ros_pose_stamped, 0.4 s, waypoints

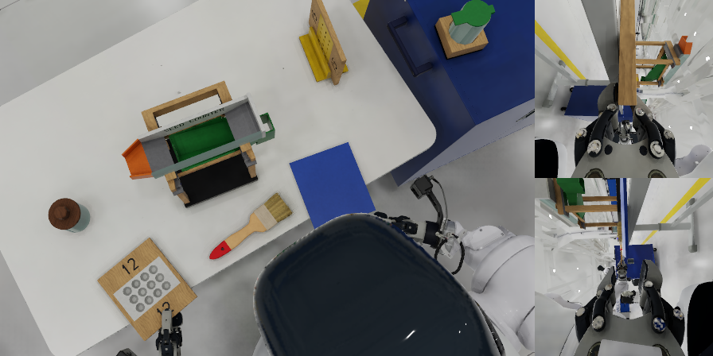R 188 -240 1, 72 69 -9, -5 -8 -100, 39. L 283 251 5, 87 -48 0, 0 0 100, 12. Camera 195 47 1314, 16 -11 -98, -56 -83 0
right_pose: {position: {x: 0.1881, y: -0.2401, z: 0.0007}, orientation: {x: -0.681, y: 0.283, z: -0.271, w: 0.618}}
right_gripper: {position: 0.0391}
left_pose: {position: {x: 0.2829, y: 0.2508, z: 0.0055}, orientation: {x: 0.610, y: 0.359, z: 0.359, w: 0.609}}
left_gripper: {position: 0.0121}

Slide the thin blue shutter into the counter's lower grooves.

right_pose: {position: {x: 0.2099, y: -0.2427, z: 0.0014}, orientation: {x: -0.653, y: 0.287, z: -0.289, w: 0.639}}
right_gripper: {position: 0.0376}
left_pose: {position: {x: 0.2831, y: 0.2503, z: 0.0056}, orientation: {x: 0.609, y: 0.360, z: 0.359, w: 0.609}}
left_gripper: {position: 0.0000}
